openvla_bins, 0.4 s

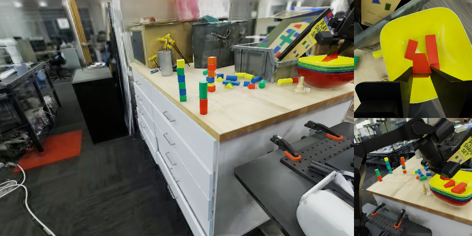R 664 -275 730, 13 57 81, 99 2 -17, 25. Camera 295, -7 -88 -47

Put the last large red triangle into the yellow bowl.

135 158 148 125 131 131 0
